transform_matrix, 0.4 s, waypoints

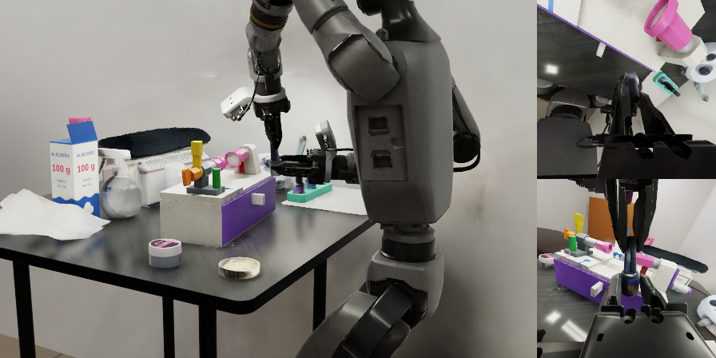R 242 -55 116, 89 46 4, 43 -86 26, 25. L 241 -43 162, 2 -30 -95, 61 -75 25, 12. Camera -322 1008 340, 47 -86 -21, -88 -48 1
right matrix: -0.149 0.434 0.888 0.242 0.213 -0.863 0.458 -0.055 0.966 0.258 0.037 0.116; gripper: 0.025
left matrix: 0.792 0.610 0.023 0.241 0.587 -0.751 -0.302 -0.043 -0.167 0.253 -0.953 0.162; gripper: 0.012

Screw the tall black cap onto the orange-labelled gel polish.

right matrix: -0.152 0.439 0.886 0.241 0.211 -0.861 0.463 -0.054 0.966 0.258 0.038 0.115; gripper: 0.000
left matrix: 0.793 0.609 0.023 0.240 0.586 -0.751 -0.304 -0.043 -0.168 0.255 -0.952 0.161; gripper: 0.028
